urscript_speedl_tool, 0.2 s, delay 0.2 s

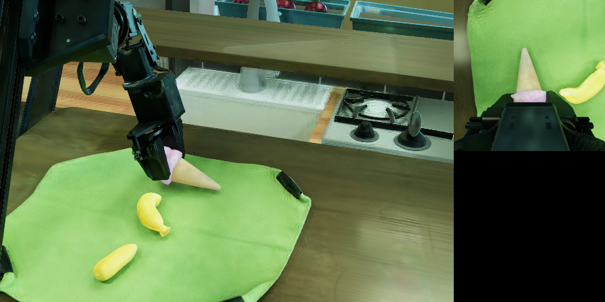R -66 373 634, 28 95 -14, -37 -3 -93, 36. Camera 404, 0 49 87, 100 0 0

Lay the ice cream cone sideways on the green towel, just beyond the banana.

speedl(in_tool([0.002, -0.002, 0.002, 0.00, 0.00, 0.00]), a=5)
rq_move(255)
